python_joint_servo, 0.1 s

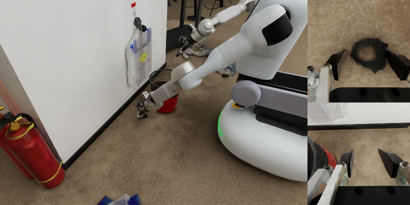R joints 5 31 -58 109 109 -17 52, 536 -229 326, 59 1 -81, 1 -100 0, 48. L joints 7 -67 73 -38 -88 10 -2, 597 213 9, 48 -16 -86, -33 -95 0, 74. Camera 8 1025 983, 39 -65 -65, -86 -51 0
right.servo_j([0.081, 0.541, -1.006, 1.910, 1.897, -0.294, 0.912])
right.gripper.move(0.048)
left.servo_j([0.126, -1.163, 1.280, -0.655, -1.541, 0.180, -0.042])
left.gripper.move(0.074)

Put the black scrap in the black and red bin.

right.gripper.move(0.050)
left.servo_j([0.125, -1.161, 1.280, -0.658, -1.540, 0.182, -0.044])
left.gripper.move(0.032)
